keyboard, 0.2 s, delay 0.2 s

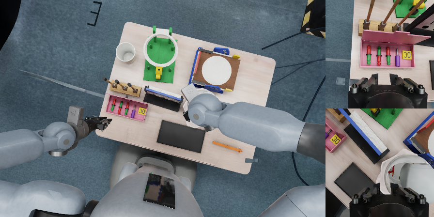R 122 945 27, 0 100 0, 86 0 51, 23. L -244 1010 -1, 31 93 19, 93 -26 -25, 26. Camera 1138, 0 100 5, 100 0 0

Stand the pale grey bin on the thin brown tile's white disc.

R> a1 f15 w1 L> x1
